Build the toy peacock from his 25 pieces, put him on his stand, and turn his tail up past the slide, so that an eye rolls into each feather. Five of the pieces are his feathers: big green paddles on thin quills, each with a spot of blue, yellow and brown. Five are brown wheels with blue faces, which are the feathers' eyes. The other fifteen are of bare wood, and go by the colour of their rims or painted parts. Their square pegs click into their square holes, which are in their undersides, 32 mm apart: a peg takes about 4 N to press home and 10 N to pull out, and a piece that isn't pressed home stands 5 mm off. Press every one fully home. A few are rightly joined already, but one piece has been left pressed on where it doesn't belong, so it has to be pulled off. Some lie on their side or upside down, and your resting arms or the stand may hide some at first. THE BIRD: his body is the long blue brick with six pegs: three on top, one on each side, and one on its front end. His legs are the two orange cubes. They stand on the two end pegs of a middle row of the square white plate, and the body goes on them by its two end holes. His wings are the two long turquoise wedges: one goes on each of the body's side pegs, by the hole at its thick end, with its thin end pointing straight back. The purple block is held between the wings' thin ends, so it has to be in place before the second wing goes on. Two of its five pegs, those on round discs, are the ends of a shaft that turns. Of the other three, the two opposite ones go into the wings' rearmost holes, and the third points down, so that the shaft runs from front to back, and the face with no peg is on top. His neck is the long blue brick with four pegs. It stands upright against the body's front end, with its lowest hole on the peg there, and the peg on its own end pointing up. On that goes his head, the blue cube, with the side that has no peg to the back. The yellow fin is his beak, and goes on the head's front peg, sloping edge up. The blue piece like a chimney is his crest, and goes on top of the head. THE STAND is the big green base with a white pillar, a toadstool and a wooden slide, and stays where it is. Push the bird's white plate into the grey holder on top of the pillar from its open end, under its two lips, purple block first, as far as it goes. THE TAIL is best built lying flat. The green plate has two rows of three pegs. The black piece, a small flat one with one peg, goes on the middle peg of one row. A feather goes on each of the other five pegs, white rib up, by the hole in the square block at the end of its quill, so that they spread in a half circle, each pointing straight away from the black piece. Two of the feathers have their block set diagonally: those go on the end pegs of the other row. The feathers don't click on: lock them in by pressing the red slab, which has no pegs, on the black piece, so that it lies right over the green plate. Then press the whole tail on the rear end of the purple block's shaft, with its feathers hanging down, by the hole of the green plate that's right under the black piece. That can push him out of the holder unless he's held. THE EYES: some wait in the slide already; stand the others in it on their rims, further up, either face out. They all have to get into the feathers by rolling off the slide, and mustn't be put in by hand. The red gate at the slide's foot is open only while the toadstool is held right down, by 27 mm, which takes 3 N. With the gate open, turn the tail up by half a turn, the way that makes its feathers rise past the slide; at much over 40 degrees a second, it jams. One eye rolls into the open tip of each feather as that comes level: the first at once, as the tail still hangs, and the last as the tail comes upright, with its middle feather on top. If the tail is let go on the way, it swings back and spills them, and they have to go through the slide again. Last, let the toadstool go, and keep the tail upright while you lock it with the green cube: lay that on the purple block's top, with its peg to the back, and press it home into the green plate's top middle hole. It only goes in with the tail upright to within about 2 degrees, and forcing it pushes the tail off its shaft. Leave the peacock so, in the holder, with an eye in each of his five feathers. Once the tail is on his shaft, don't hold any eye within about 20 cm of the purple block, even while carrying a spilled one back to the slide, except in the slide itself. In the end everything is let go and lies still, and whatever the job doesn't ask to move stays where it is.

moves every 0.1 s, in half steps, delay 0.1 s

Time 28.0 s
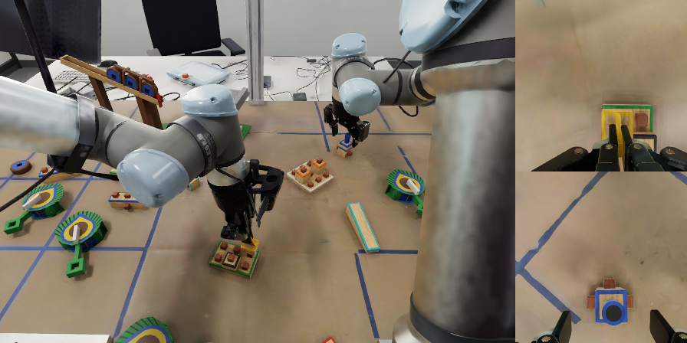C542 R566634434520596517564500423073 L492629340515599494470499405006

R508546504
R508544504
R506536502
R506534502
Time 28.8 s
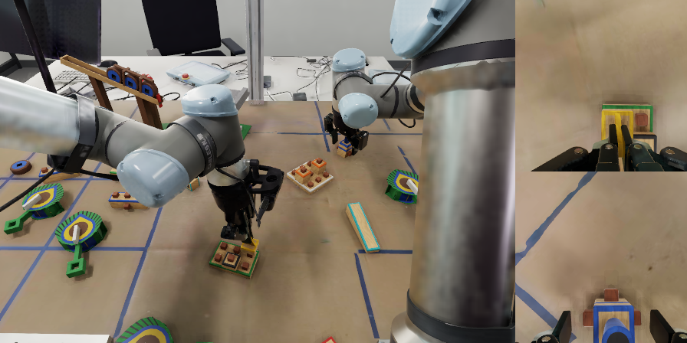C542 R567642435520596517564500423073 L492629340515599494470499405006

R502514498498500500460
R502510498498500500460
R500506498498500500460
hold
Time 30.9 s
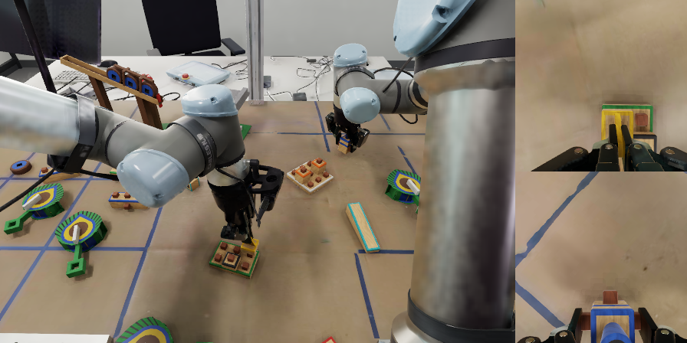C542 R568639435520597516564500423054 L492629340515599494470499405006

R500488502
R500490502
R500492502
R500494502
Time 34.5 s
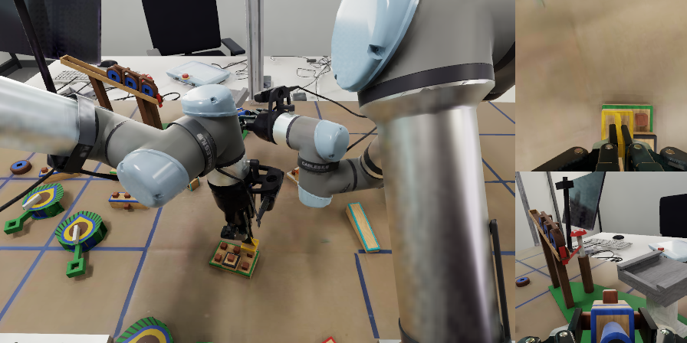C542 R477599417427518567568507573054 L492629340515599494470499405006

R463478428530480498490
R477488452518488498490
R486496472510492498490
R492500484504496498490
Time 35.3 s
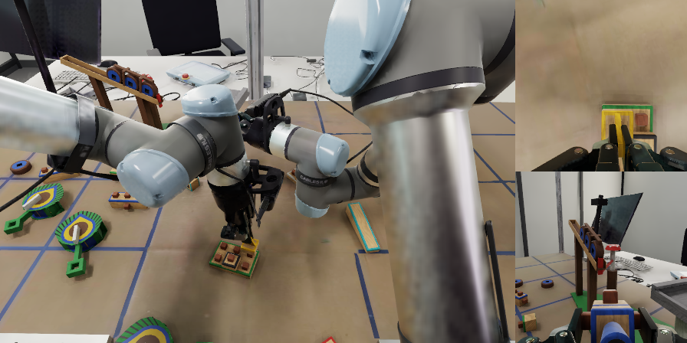C542 R472596409422511562562497579054 L492629340515599494470499405006

hold
hold
hold
hold
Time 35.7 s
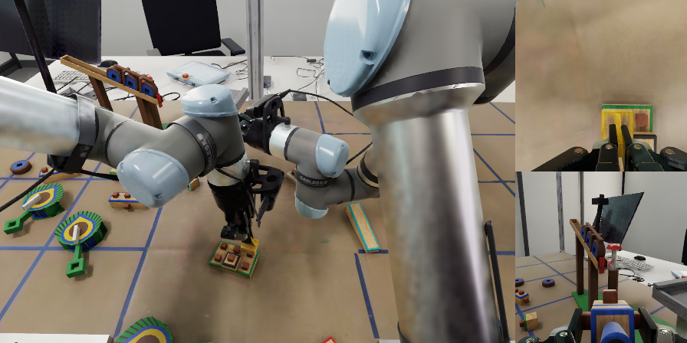C542 R472596408422511562562497579054 L492629340515599494470499405006

hold
L496494504498500500494
L484480516494502496494
L466456534486504490494
L445426555480506482494
L423396569476506472494
L405366579476506462494
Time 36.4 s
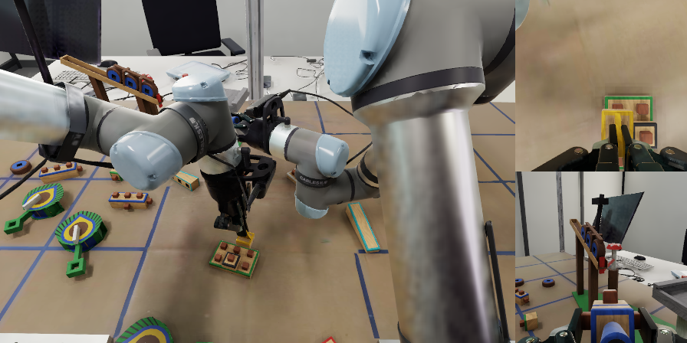C542 R472596408422511562562497579054 L488624345519597487468494406006

L393342581477504454494
L387326579481500448494
L387320571487496446494
L395326561493494448494
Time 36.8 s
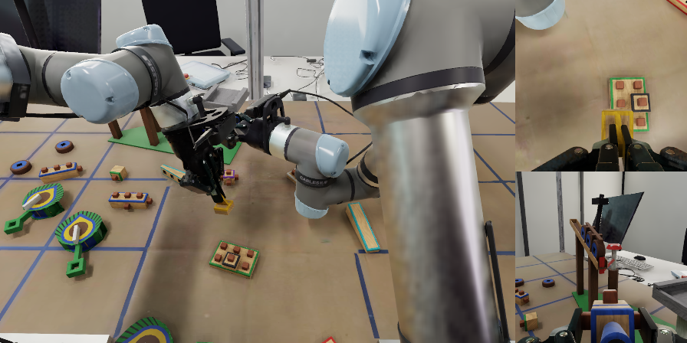C542 R472596408422511562562497579054 L475605354537590478465491407006

L411346549499492454494
L432380535502494464494
L454420521502496476494
L474452512502498486494
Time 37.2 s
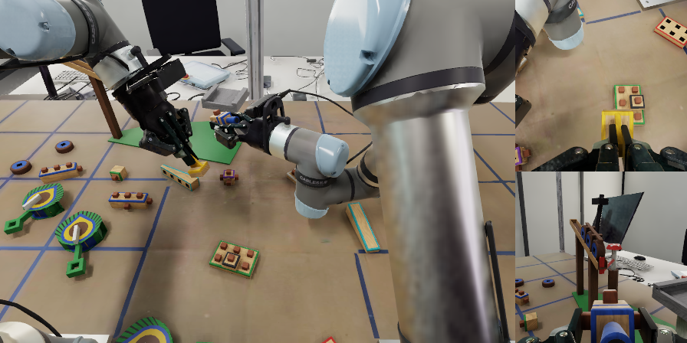C542 R472596408422511562562497579054 L464587360554581478467497406006

L486474506502498492494
L494486504
L496494502
L498496500
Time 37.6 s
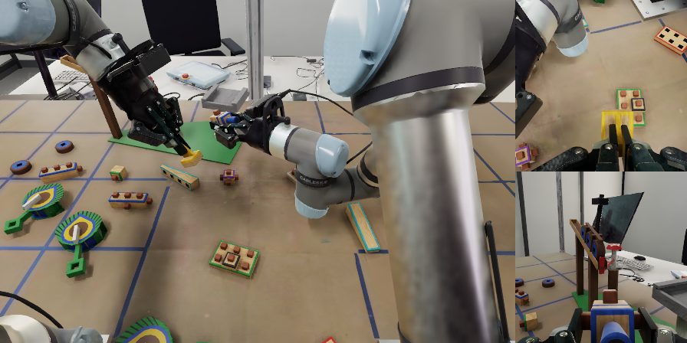C542 R472596408422511562562497579054 L463585361556580479467499406006

hold
hold
hold
L500498508
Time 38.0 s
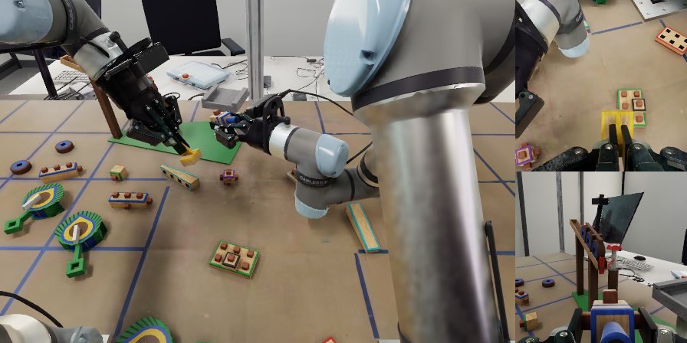C542 R472596408422511562562497579054 L463584361556580480467499406006

L500492530500506502494
L501480564502512502494
L503470604504520504494
L506466640506526506494
L510466670508532506494
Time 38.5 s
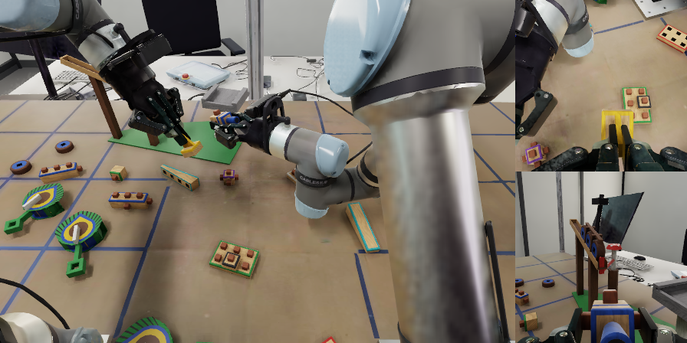C542 R472596408422511562562497579054 L463582369554581478462500407006

L516474688508534506494
L522484696510536506494
L526498690508536506494
L528508672508534506494
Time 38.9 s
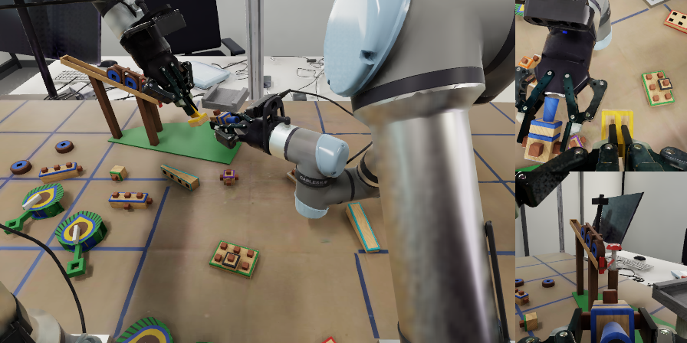C542 R472596408422511562562497579054 L465578392549583473450502414006

L528516644506530504494
L523516608504522504494
L517514570502514502494
L510510540502508502494
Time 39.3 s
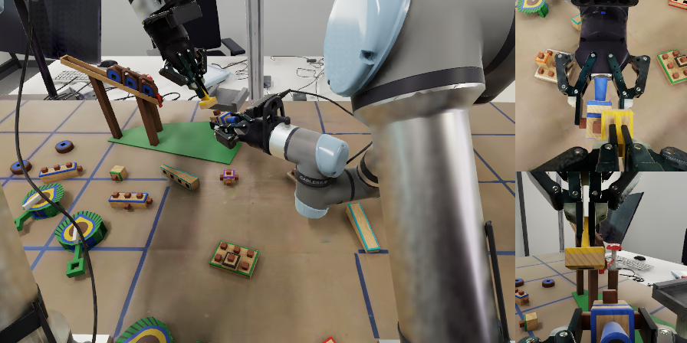C542 R472596408422511562562497579054 L468579408544584470440503420006

L506508520
L504506510
L502504506
L502504504
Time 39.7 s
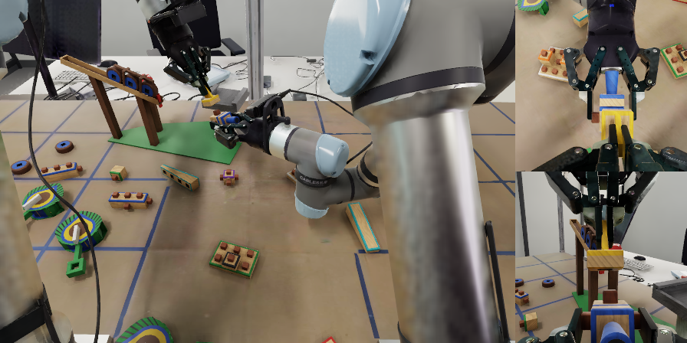C542 R472596408422511562562497579054 L468580410544585470439503421006

hold
hold
hold
hold
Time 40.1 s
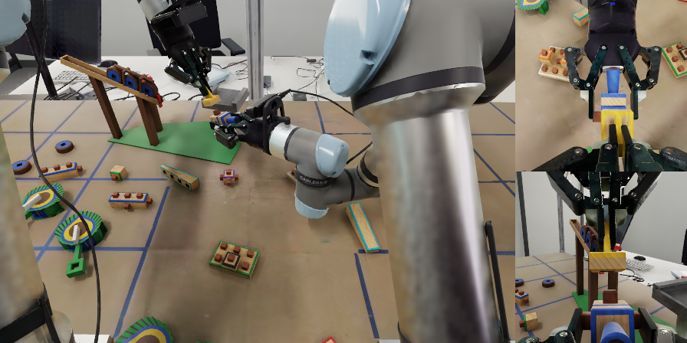C542 R472596408422511562562497579054 L469581411543585470439503421006

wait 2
L500502498
L502506498502500502494
L504508498
L506510498
L504506498504500502494
L504506498
L504506498
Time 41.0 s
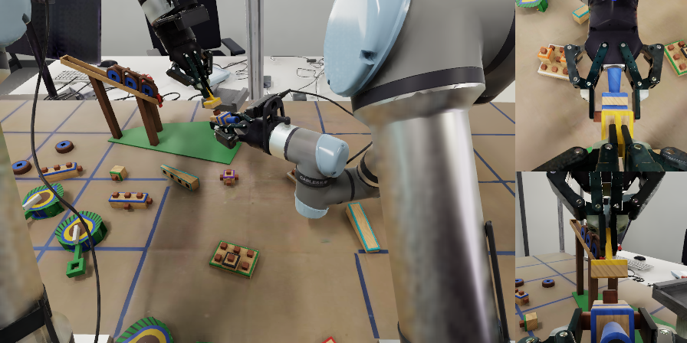C542 R472596408422511562562497579054 L469582411542586471438504421006

L504506498
L504506498
L502506498
L502506498
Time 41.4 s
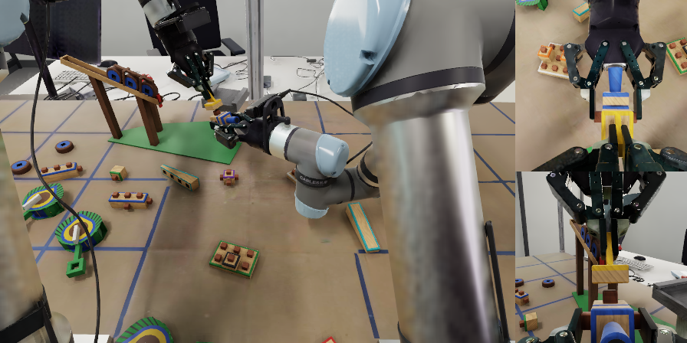C542 R472596408422511562562497579054 L470583411542586471438504421006

L502504498
hold
hold
hold
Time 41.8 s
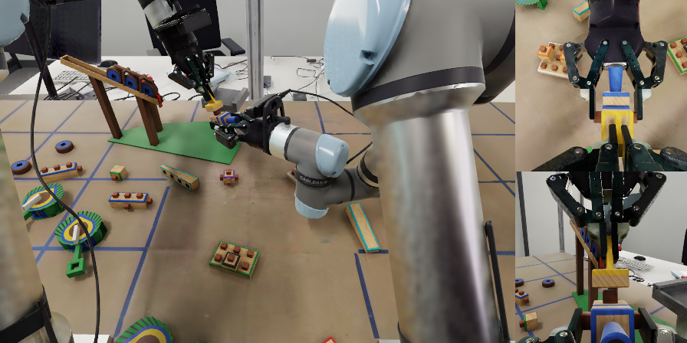C542 R472596408422511562562497579054 L470584410542586471438504421006

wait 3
L500502500
L502504500
L502506500
L502506500
L502506498
L502506498
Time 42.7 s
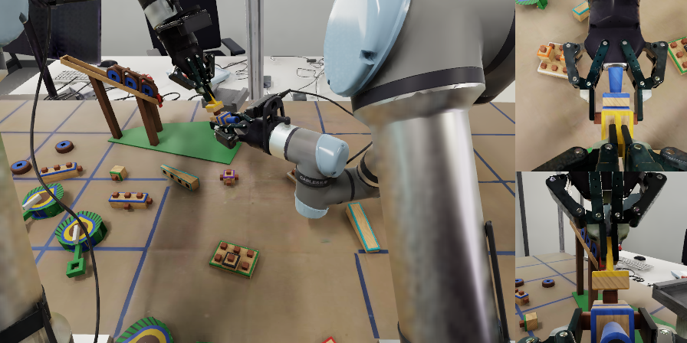C542 R472596408422511562562497579054 L470584410542586472438504421006

L502508498
L502506500
L502504500
hold
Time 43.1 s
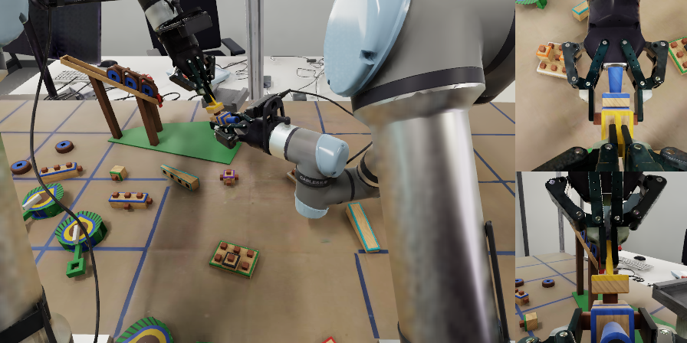C542 R472596408422511562562497579054 L470585410542586472438504421006

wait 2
L500504500
L502506500
L502508498
L502508498500498502494
L502508498
L502508498
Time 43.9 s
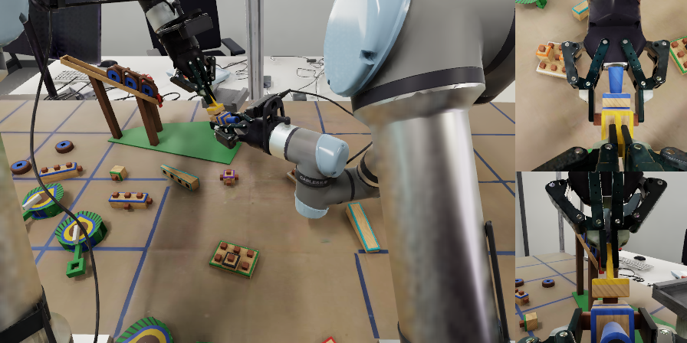C542 R472596408422511562562497579054 L471586410542586472439504421006

L502508498
L502506498
L502506498
L502506498
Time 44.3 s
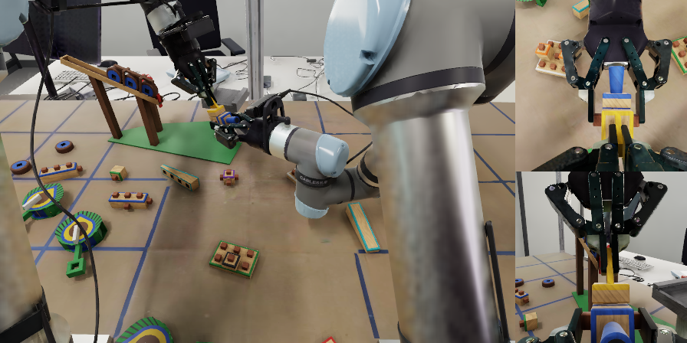C542 R472596408422511562562497579054 L471587410542586472439504421006

L500506500
L502506498
L502508498
L502506498
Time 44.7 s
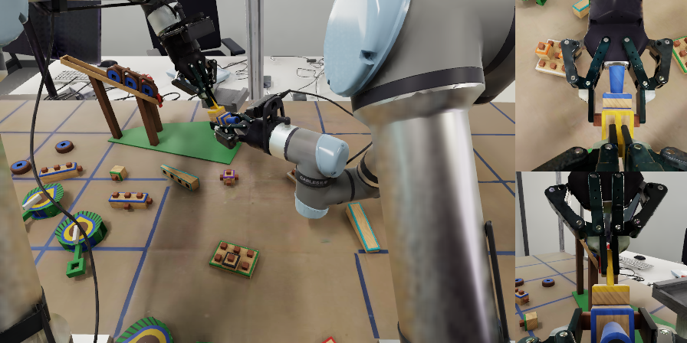C542 R472596408422511562562497579054 L471587410542586472439504421006

L502506498
L502504496
L502504496
L502504496
L502504496
L502504496
L502504496
L502504496
L502504496
L502504496
L502504496
L502504496
L502504496
L500500498
L498494498
L498494498
L498494498
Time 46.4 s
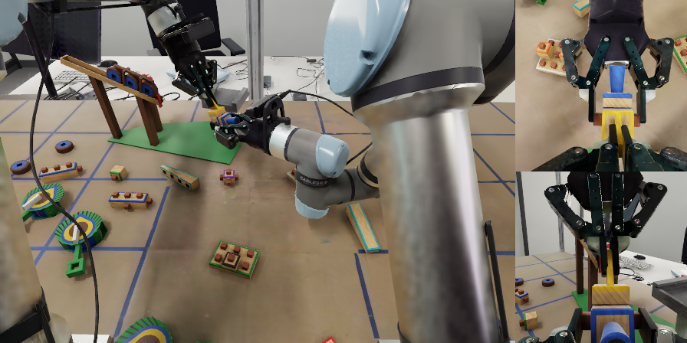C542 R472596408422511562562497579054 L471587410542587472439504421006

L498496500
hold
hold
hold
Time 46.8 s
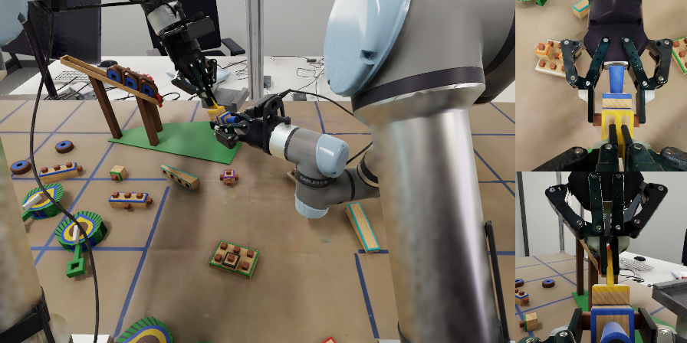C542 R472596408422511562562497579054 L471587409542586472439504421006

hold
hold
L500500500500500500514
L500500500500500500514
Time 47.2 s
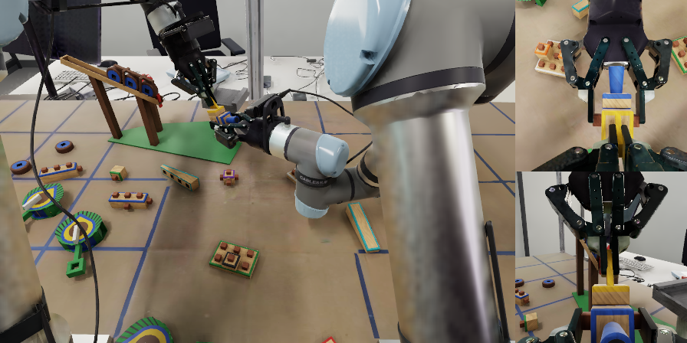C542 R472596408422511562562497579054 L471587410542586472439504421006

L500500500500500500514
L500500500500500500514
L500500500500500500511
hold
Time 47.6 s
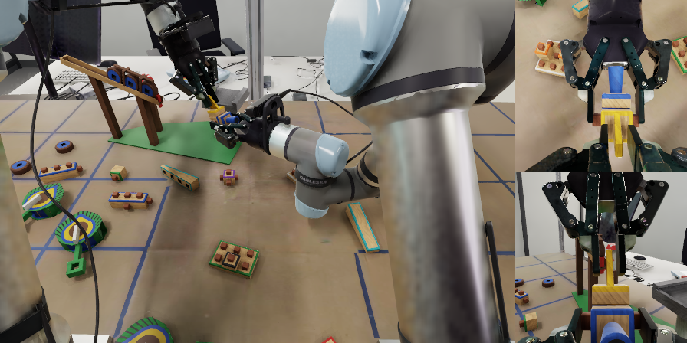C542 R472596408422511562562497579054 L471587410542586472439504421020

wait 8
L498494502
L494488504
L490480506
L488476508
L486472510
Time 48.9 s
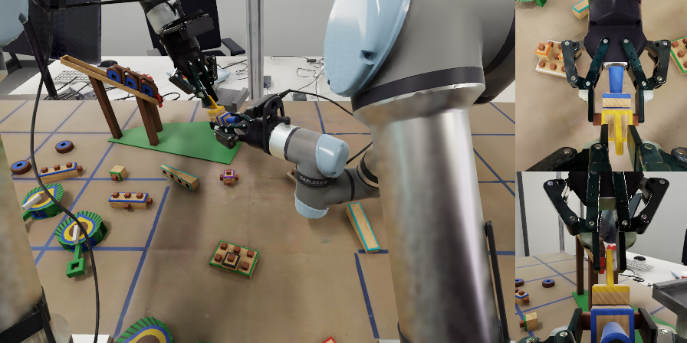C542 R472596408422511562562497579054 L470585410542586472439504421020

L486472510
L488478508
L492486506
L494492504
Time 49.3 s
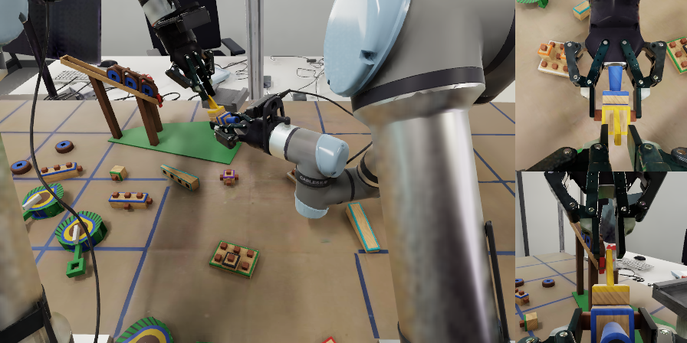C542 R472596408422511562562497579054 L469582411542586472439504421020

L496496502
hold
hold
hold
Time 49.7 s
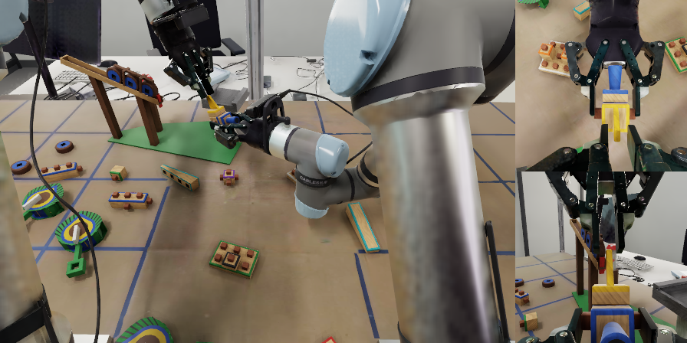C542 R472596408422511562562497579054 L468581411542586472439504421020

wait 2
L496510502500498504500
L488526508502496512500
L484534512502494516500
L486530510502496514500
L490520506502496510500
L496512504500498506500
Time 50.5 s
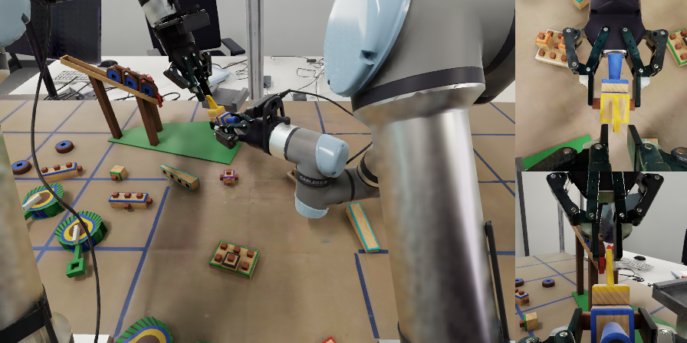C542 R472596408422511562562497579054 L466585413537589473440501420020

L498506502
hold
hold
hold
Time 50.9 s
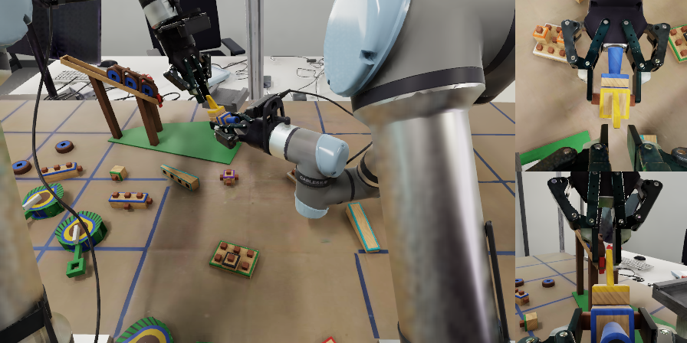C542 R472596408422511562562497579054 L466586413536589473441500419020

L496506498502498502500
L478522496502494506500
L452546493504488512500
L420572485506480518500
L390598475508472524500
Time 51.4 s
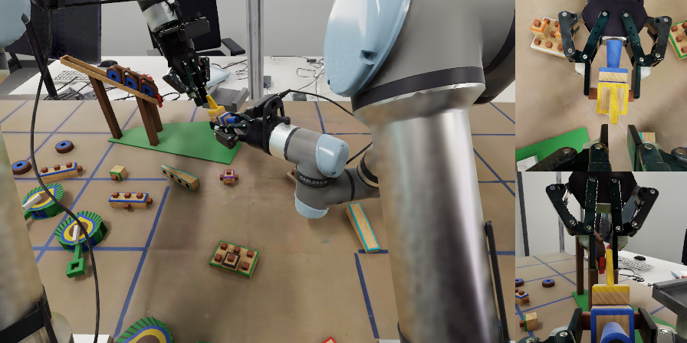C542 R472596408422511562562497579054 L463590412534591475443499418020

L364622462510464530500
L343640444512458534500
L329650426514452538500
L325652406514450540500
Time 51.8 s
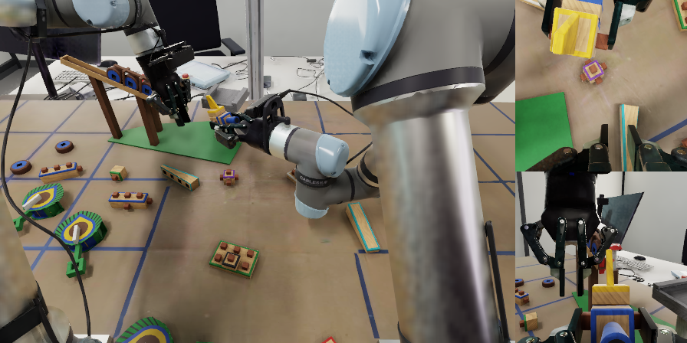C542 R472596408422511562562497579054 L446605408525595484457496410020

L327648390514448540500
L337636378514448538500
L353622374514450536500
L375602377514454532500
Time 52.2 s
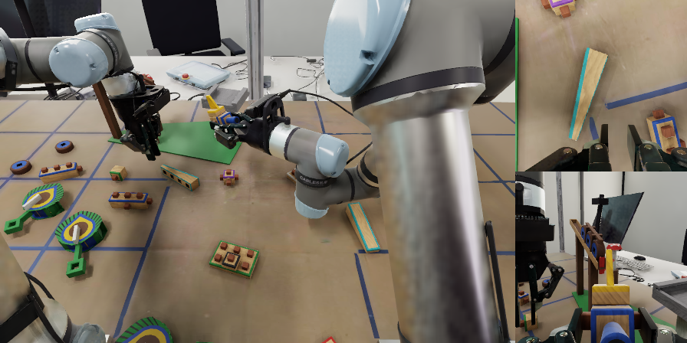C542 R472596408422511562562497579054 L426623395511599493478496403020

L399580391512462526500
L427558417508472520500
L453536445506482512500
L474520466504488506500
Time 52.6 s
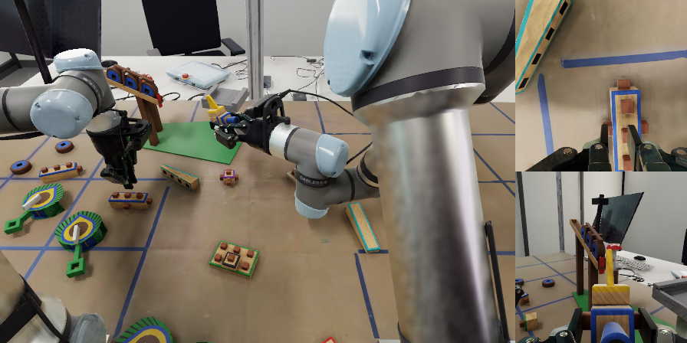C542 R472596408422511562562497579054 L414632383501600499493499400020

L486508482502494504500
L494504490
L496500496
hold
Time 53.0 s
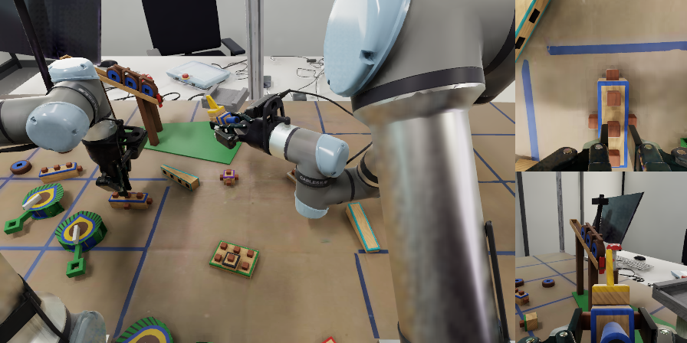C542 R472596408422511562562497579054 L413633381500600499495499400020

hold
hold
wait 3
L502500500500500500540
L502500500500500500540
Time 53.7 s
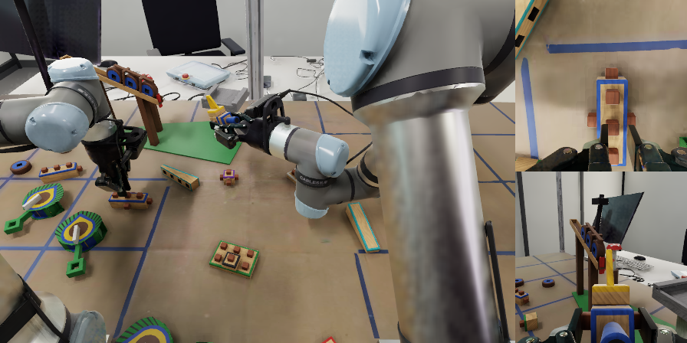C542 R472596408422511562562497579054 L412633381500600500496500400020

L502500500500500500540
L500500500500500500540
L500500500500500500540
L500500500500500500531
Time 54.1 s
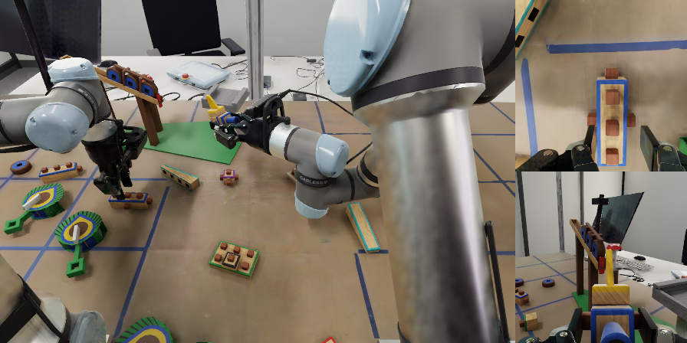C542 R472596408422511562562497579054 L412633381500600500496500400058

L500500500500500500515
L500500500500500500514
L500500500500500500510
hold
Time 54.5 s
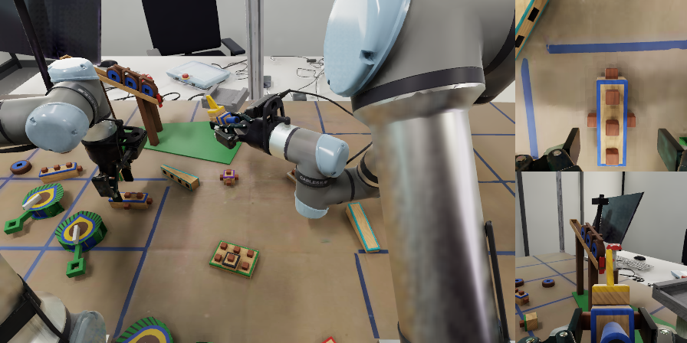C542 R472596408422511562562497579054 L412633381500600500496500400074

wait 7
L500512504
L500522506
L500534508
L500542506
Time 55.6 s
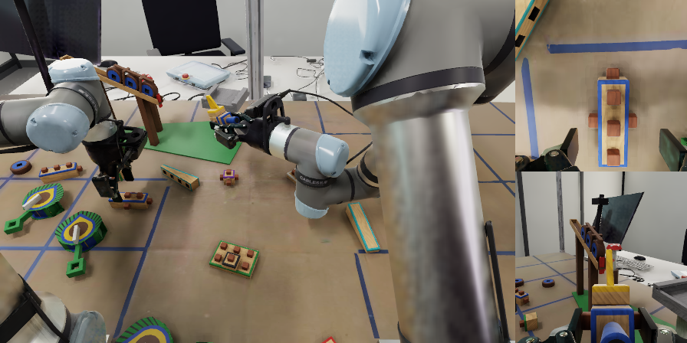C542 R472596408422511562562497579054 L412634381500600500496500400074

L500534504
L500536502
L500534500
L500532500
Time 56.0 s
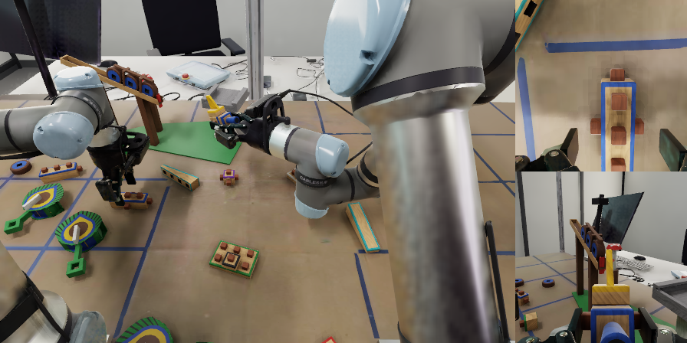C542 R472596408422511562562497579054 L412639382500600500496500400074

L500532500
L500530498
L500524498
L500522498
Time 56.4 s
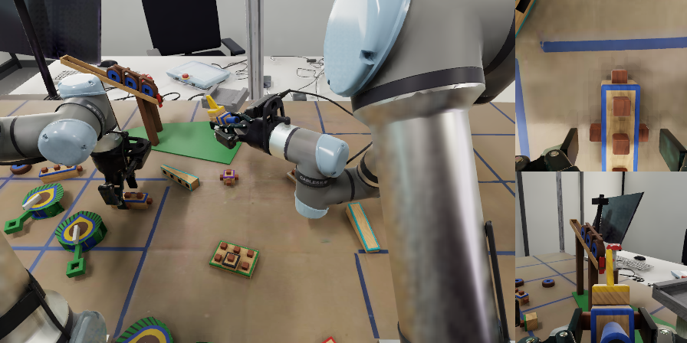C542 R472596408422511562562497579054 L412642382500600500496500400074

L500518498
L500514498500500500460
L500510498500500500460
L500506500500500500460
